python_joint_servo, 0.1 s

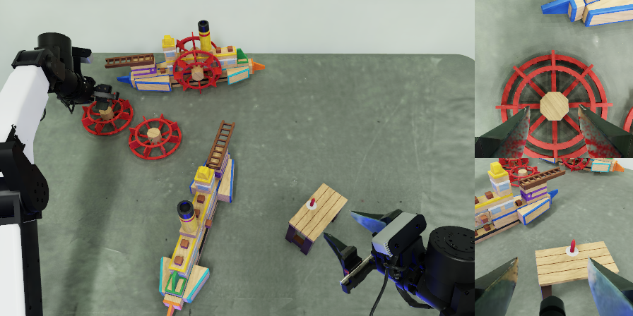R joints 14 30 24 -20 -21 -10, 231 -182 172, 71 55 -45, 61 -79 -1, 59. L joints 6 146 142 -56 8 15, 608 343 74, 47 -9 -88, -19 -98 0, 43. Camera -7 -8 715, 57 0 -82, 1 -100 0
right.servo_j([0.249, 0.525, 0.418, -0.343, -0.371, -0.183])
right.gripper.move(0.059)
left.servo_j([0.104, 2.550, 2.472, -0.974, 0.140, 0.266])
left.gripper.move(0.043)

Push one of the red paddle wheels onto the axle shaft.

right.servo_j([0.248, 0.526, 0.418, -0.343, -0.372, -0.183])
right.gripper.move(0.060)
left.servo_j([0.103, 2.544, 2.426, -0.926, 0.139, 0.258])
